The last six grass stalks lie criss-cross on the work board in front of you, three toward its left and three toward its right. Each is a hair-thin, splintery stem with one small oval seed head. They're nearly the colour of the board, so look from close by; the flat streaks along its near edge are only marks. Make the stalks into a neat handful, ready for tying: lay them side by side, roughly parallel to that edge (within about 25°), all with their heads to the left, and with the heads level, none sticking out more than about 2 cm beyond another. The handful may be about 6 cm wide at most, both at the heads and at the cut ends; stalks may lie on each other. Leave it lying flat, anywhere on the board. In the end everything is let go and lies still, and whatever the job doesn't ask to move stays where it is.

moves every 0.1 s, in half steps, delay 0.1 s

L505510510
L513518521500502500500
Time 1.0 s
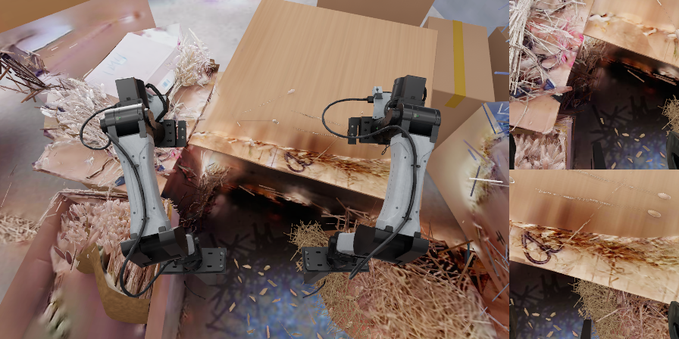C562 R580660367501587550600500499098 L441661365501588547600498502098

L523536544502504500500
L534546564504506500500
L540560587506506500500
L543566601508504501500
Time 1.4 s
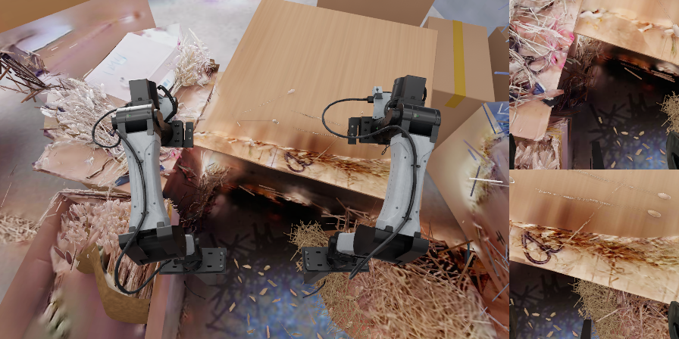C562 R580660367501587550600500499098 L447670371504590544600497497098

L546568610512504503500
L546566613514502503500
L546564615516502501500
L546562617516502501500
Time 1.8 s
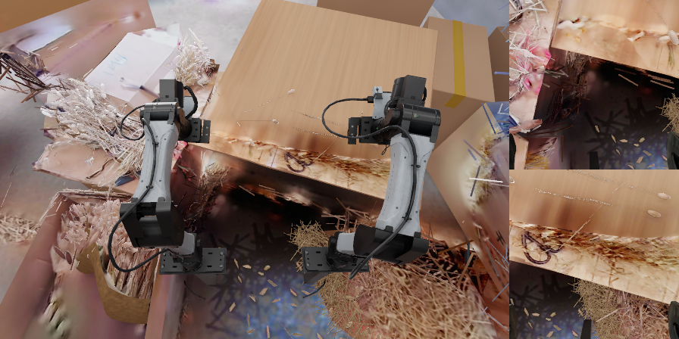C562 R580660367501587550600500499098 L455684385506590544600498492098

L548564618516504501500
L550564616516504501500
L552566614516504501500
L552568614514504501500
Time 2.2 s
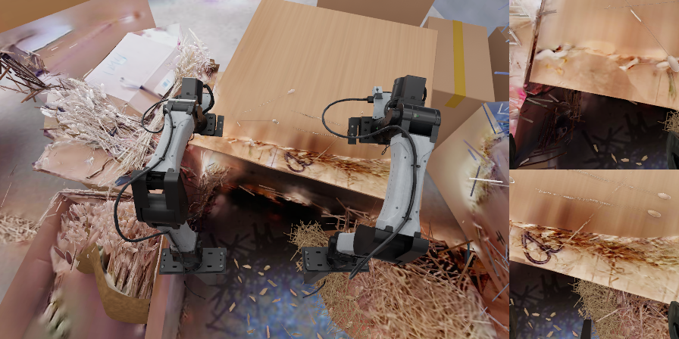C562 R580660367501587550600500499098 L463697400507589545599499487098

L552566614514506501500
L554558618516506501500
L550542616518506501500
L549532608520504499500
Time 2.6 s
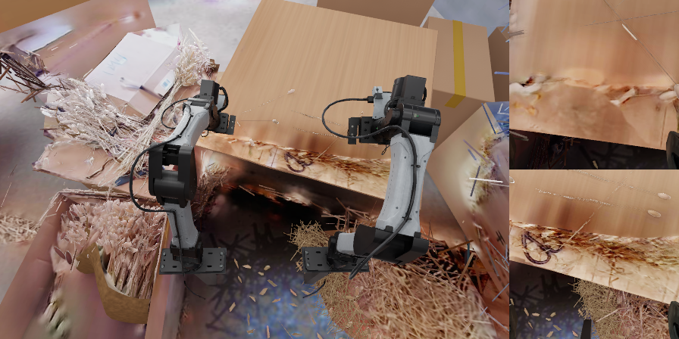C562 R580660367501587550600500499098 L471712414508589545599500483098

L540524591518504499500
L533520574514502499500
L526512562512502499500
L522506552510502501500
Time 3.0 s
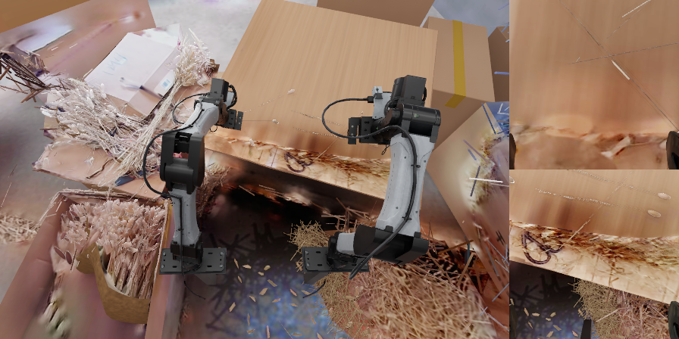C562 R580660367501587550600500499098 L476718425509587548598500480098

L519502539510502501500
L516500533508500501500
L512498525508500501500
L508496523506500500500
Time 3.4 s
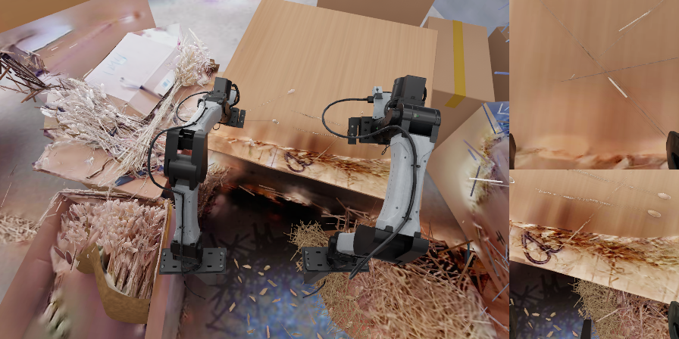C562 R580660367501587550600500499098 L478719428509587549598501480098

L507494519506500500500
L507494519506500500500
L507494517
L507494517
L507494517
L507494517
L507494517
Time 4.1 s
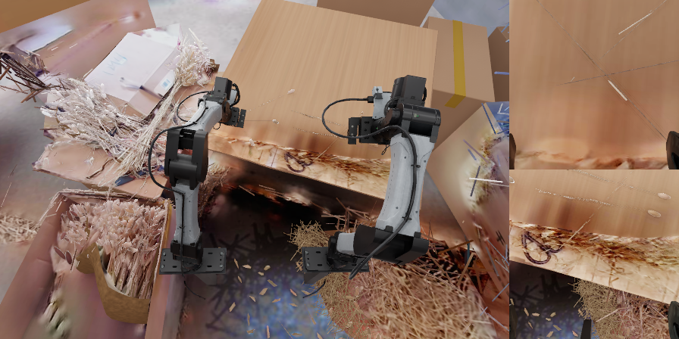C562 R580660367501587550600500499098 L478719428509587549598501480098

L507496515
L505498508
L502500504
hold
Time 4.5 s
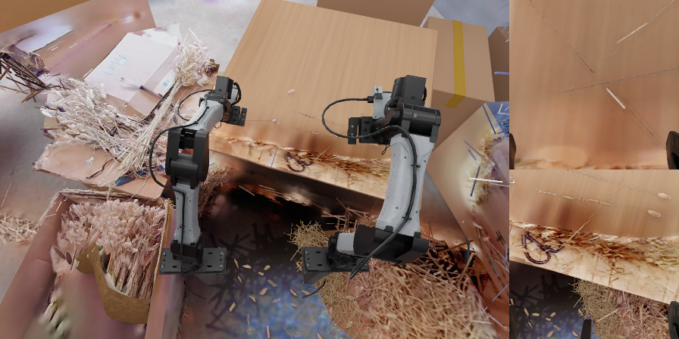C562 R580660367501587550600500499098 L479719430509586551598502480098

hold
L508504497496494494460
L515508493491486487460
L531516482482474477460
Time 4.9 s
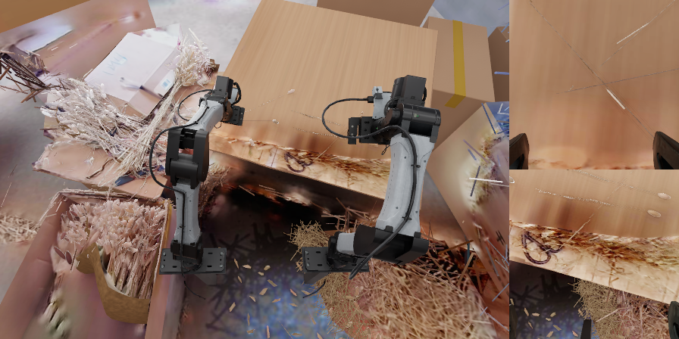C562 R580660367501587550600500499098 L479719430509586551598500482059

L544524469472464468461
L557534452461452461469
L566540440451444454488
L564540438447442456500
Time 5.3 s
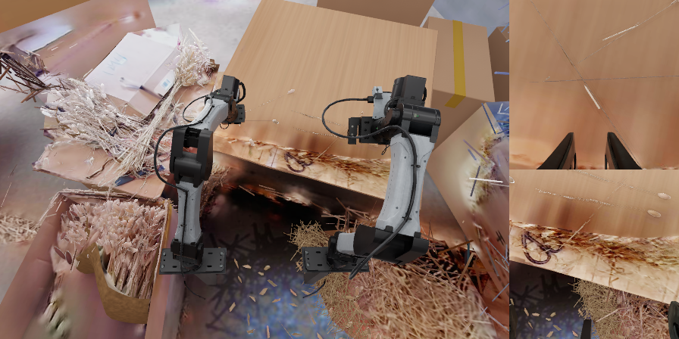C562 R580660367501587550600500499098 L487721427514589543599484502021

L558540438447442458500
L546534441452450467500
L536530444456456473500
L527522454463464479500
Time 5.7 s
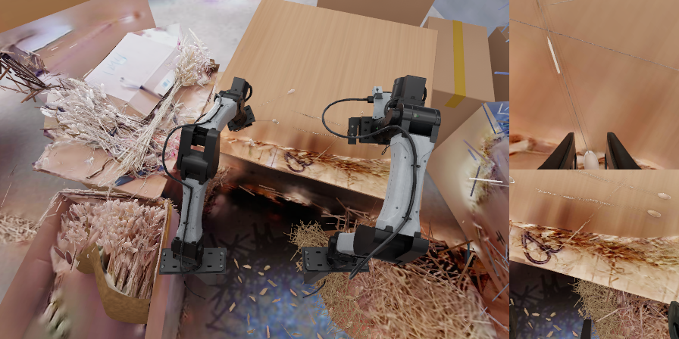C562 R580660367501587550600500499098 L495726422520593530591471530021

L523516461469472484500
L516514465475480488500
L512512469479486490500
L506512472482490495500
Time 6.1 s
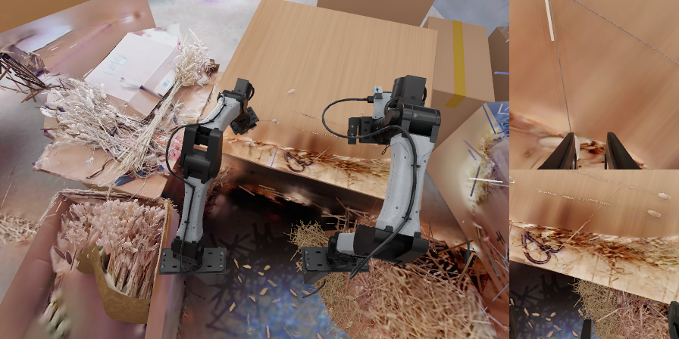C562 R580660367501587550600500499098 L497727419523594524584468543021

L504510476486494497500
L501508480488496497500
L501508480490498497500
L501508480490500499500
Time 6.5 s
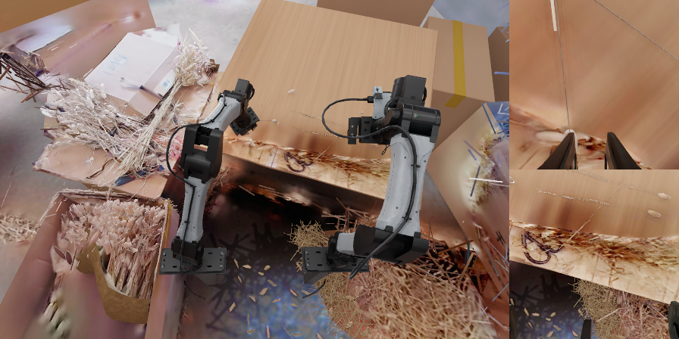C562 R580660367501587550600500499098 L498728419524594523583468546021

L501508480490500499500
L501508480490500499500
L499508482490500499500
L499508482490500499500
L501508482490500499500
L499508482490500499500
L499508480490500499500
L499508480490500499500
L499510480490500499500
L499508480490500499500
L499510480490500499500
L499510480490500499500
L499510480490500499500
L499510480490500499500
L499510480490500499500
L499508482490500499500
L499508486492500499500
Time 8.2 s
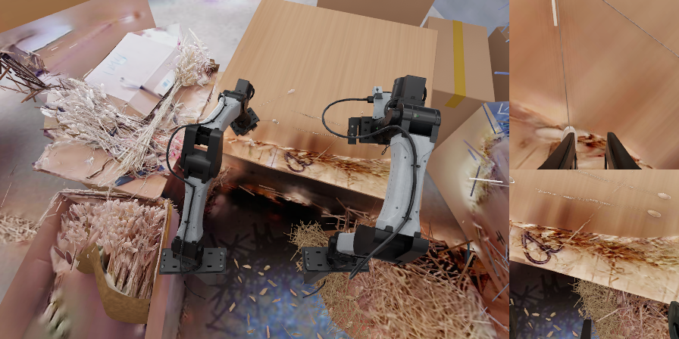C562 R580660367501587550600500499098 L498728418524595521583468546021

L499506490
L498504494
L498504496
L500502496
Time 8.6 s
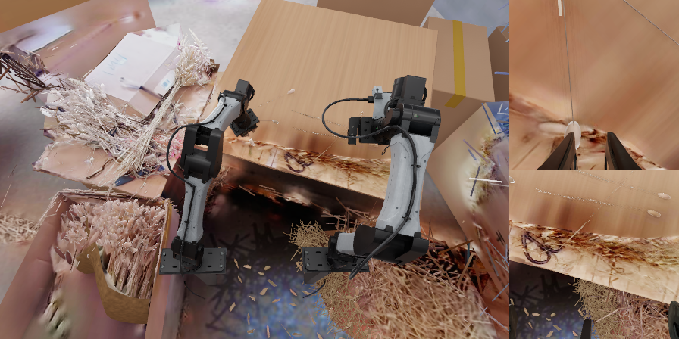C562 R580660367501587550600500499098 L498728417524595520583469547021

L496504502
L492506505
L489508511
L487506515498500502500
L485504517
L481502517
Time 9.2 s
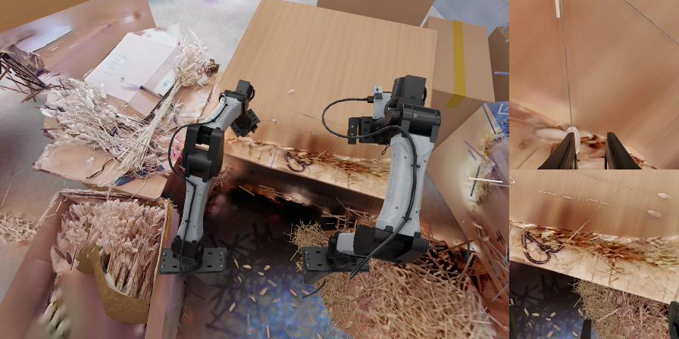C562 R580660367501587550600500499098 L498730418524595519583470547021

L477506514
L475508514498500504500
L477508512
L481512509
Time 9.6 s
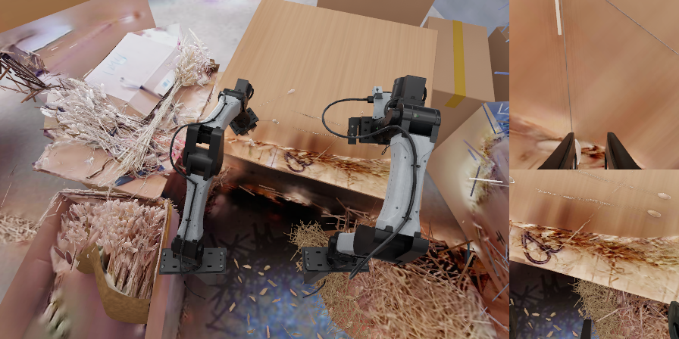C562 R580660367501587550600500499098 L497731420524595518583470548021

L482514505496500504500
L482514505
L482516505
L480516503496500504500
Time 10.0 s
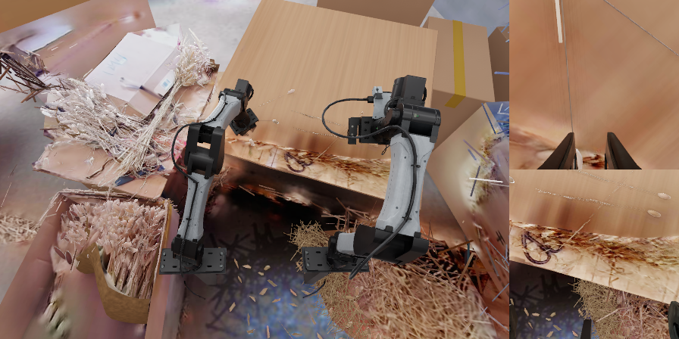C562 R580660367501587550600500499098 L497733420523596516583472548021

L482512503
L482516501
L482516501496500504500
L482514501
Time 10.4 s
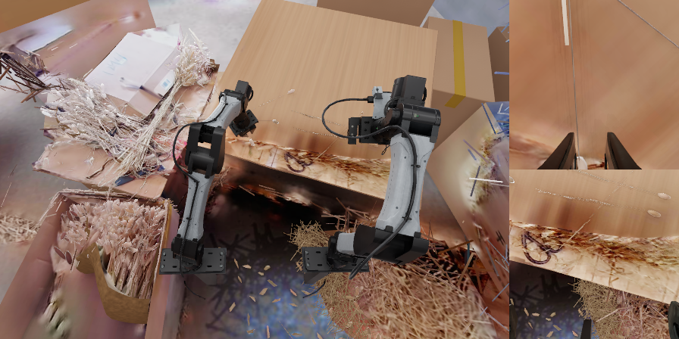C562 R580660367501587550600500499098 L497735420523596515583473548021

L482520499
L482520499496500504500
L482516499
L482522499
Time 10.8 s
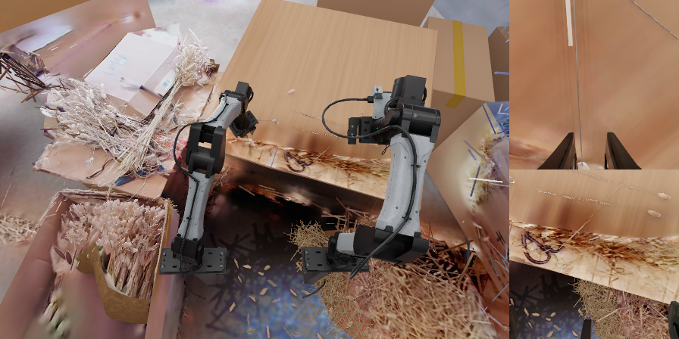C562 R580660367501587550600500499098 L496737420522597513583474549021

L482524497496500504500
L500500500500500500500
hold
L498498500
L494498502
L496514500498500502493
L496530498494500502493
L498530500494500502489
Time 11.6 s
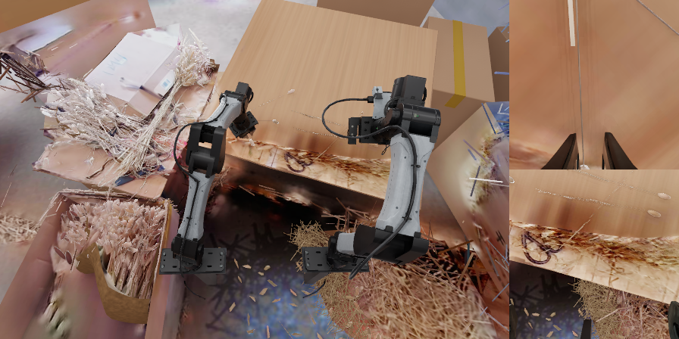C562 R580660367501587550600500499098 L496737420522597513583474549015

L500530500494500502491
L498528496494500502493
L497528492494500504500
L497526492494500504500
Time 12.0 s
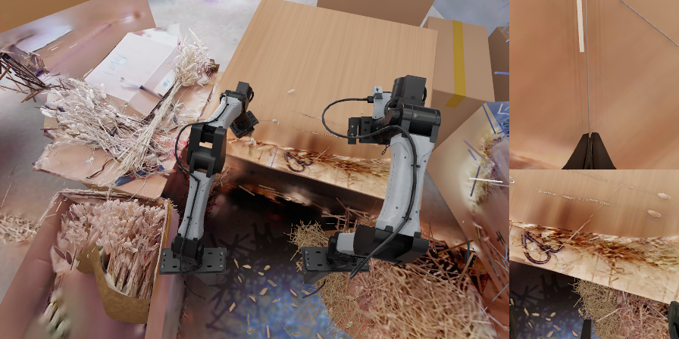C562 R580660367501587550600500499098 L497738421523596513583474549002

L497526492494500504500
L497526492494500504500
L497526490494500504500
L497526492494500504500
L497526490494500502500
L498512494496500502500
L500498498500500500500
L503486490
L507474482496500500500
L521464457
L534452438496500498500
L541446425
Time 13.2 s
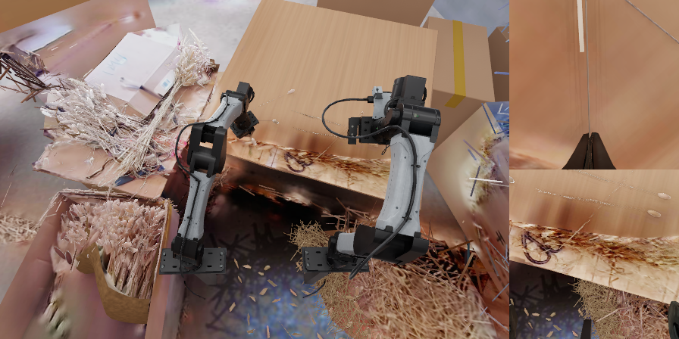C562 R580660367501587550600500499098 L499737417522597511583475549002

L536442440498500496500
L514420465502500494500
L495402482504498494500
L481398489504496494500
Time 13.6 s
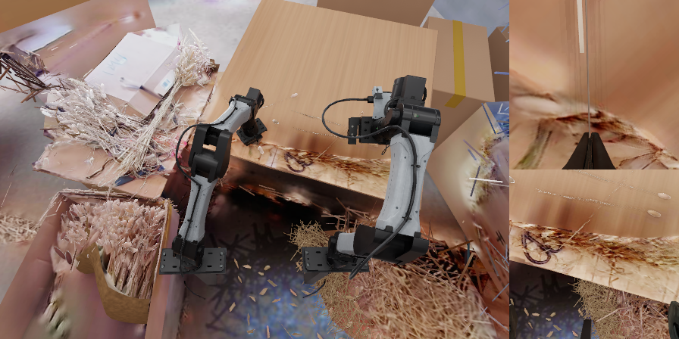C562 R580660367501587550600500499098 L504734409523597507585477548002

L478398496506496494500
L480414505508496495500
L484432505508498497500
L486444503508498497500
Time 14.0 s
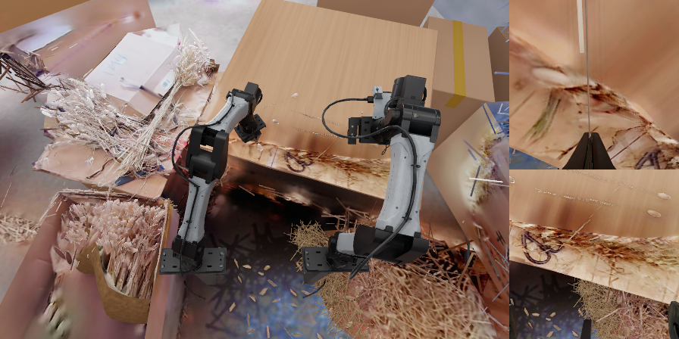C562 R580660367501587550600500499098 L503728408523597506584477549002

L490446503508498497500
L491446507510498497500
L491446507510498497500
L491446509510500495500
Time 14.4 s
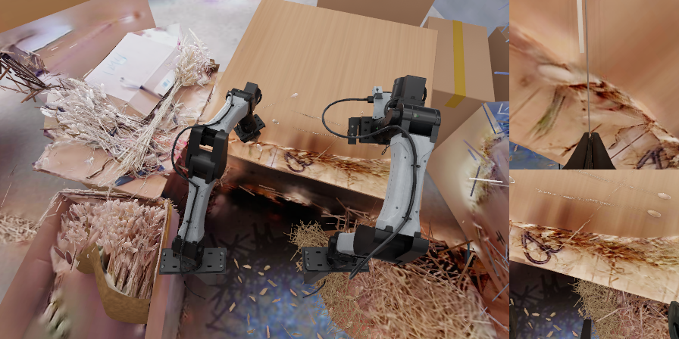C562 R580660367501587550600500499098 L503727407523597505584478549002

L491446509510500495500
L491446509510498495500
L491446511512498497500
L491448511512498497500
L491448509510498497500
L491448509510498497500
L491448509510498497500
L491448509512498497500
L491450509510500497500
L491450509510500497500
L491450509510498497500
L491450509510498497500
L491450509510498497500
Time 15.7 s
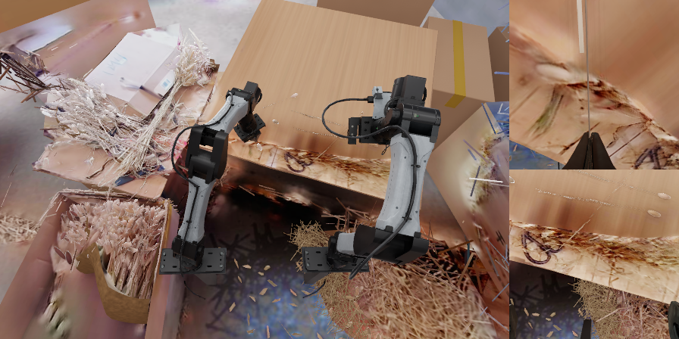C562 R580660367501587550600500499098 L503727407523597505584478549002

L489450509510498497500
L491450509510498497500
L491452509510498497500
L491450509510500497500
L491452509510498497500
L485452511510508497500
L481452511510518499500
L471452512508536501500
L461460511506552502500
L449476506504570504500
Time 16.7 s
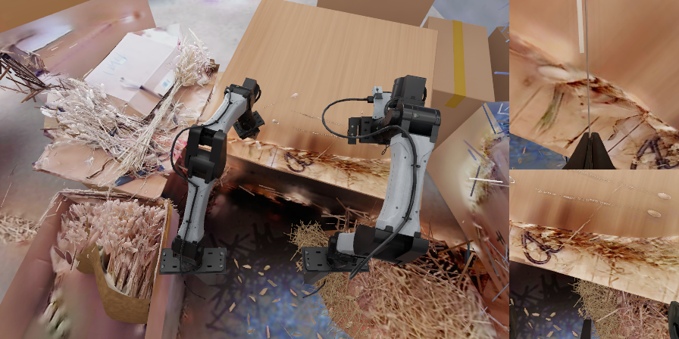C562 R580660367501587550600500499098 L501721410524597506589475537002

L440496494497584510500
L437504482495592514500
L438498476495596514500
L436494469499598518500
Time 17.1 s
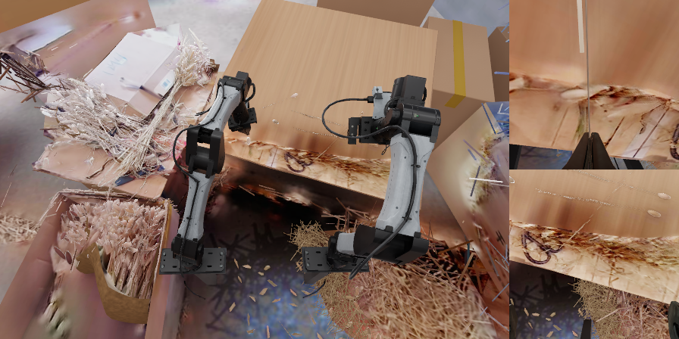C562 R580660367501587550600500499098 L495723412521598498598479500002

L432490471500598522500
L431490481504598524500
L434490497508598527500
L435492512512598525500
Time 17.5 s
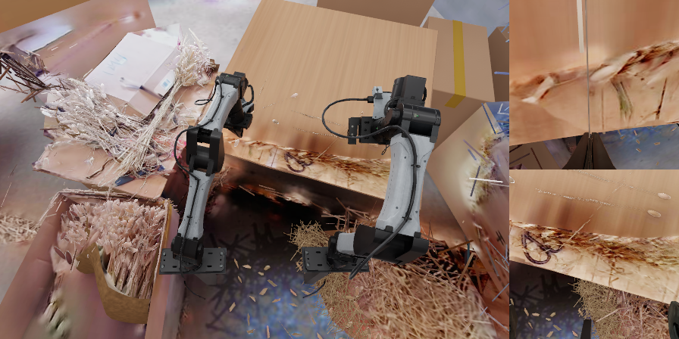C562 R580660367501587550600500499098 L489722409509599493589488455002

L434494519512596523500
L434494523511598519500
L434492527511598515500
L436492530509598511500
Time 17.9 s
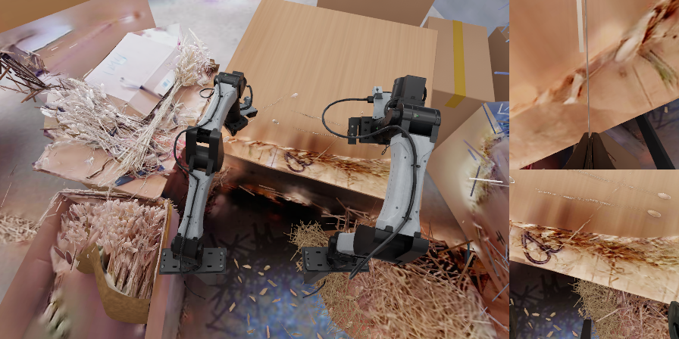C562 R580660367501587550600500499098 L482722411498600496560498420002

L438494528508600507500
L440494524506600506500
L442494520506600504500
L442488520508602505500
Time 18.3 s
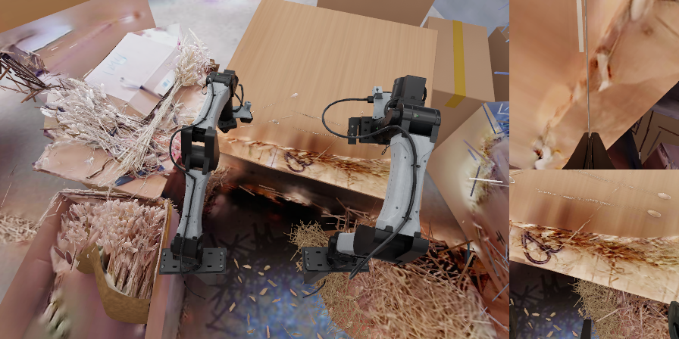C562 R580660367501587550600500499098 L474724414496600499518499402002

L444484520510602503500
L450492523514590501500
L454500525516578499500
L468504524516552497500
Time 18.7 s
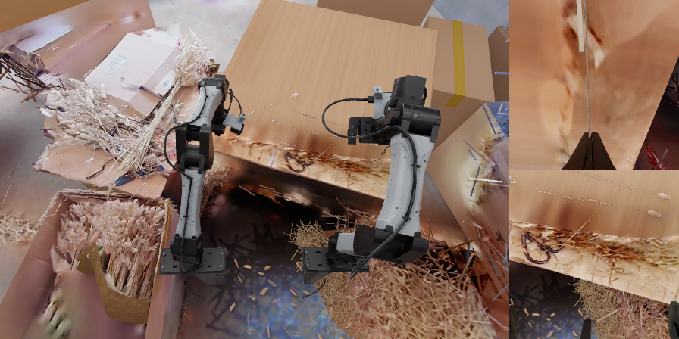C562 R580660367501587550600500499098 L467732414495600498475497403002

L480504527516532497500
L490494523516518497500
L493490518514510497500
L493486512510506497500
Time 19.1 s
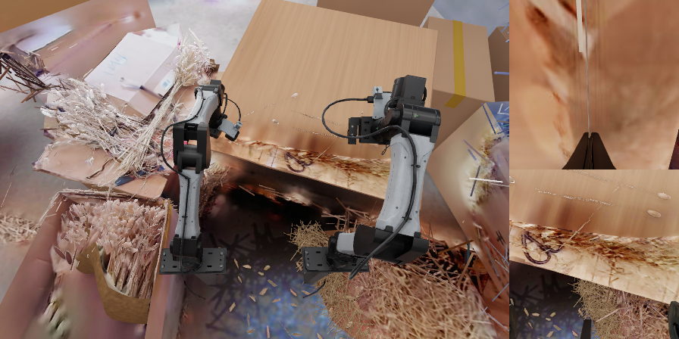C562 R580660367501587550600500499098 L466737416496600501463500407002

L491480509510504499500
L489482507508504499500
L489484507508504499500
L489484507506502498500
